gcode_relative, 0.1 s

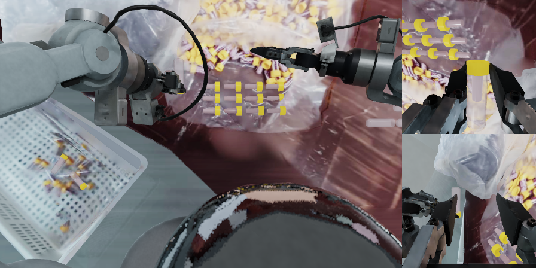R 478 -79 612, 31 93 -21, 50 -35 -79, 41. L 416 87 554, 25 -38 -89, 20 92 -34, 22. Camera 109 39 1233, 29 0 -96, 0 -100 0

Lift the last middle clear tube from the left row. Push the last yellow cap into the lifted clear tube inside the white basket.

T1 G91 G1 X-0.4 Y-1.5 Z0.6 A0.0 B0.0 C0.0 S45.7
T2 G91 G1 X-3.0 Y3.8 Z-1.6 A0.0 B0.5 C0.3 S0.0
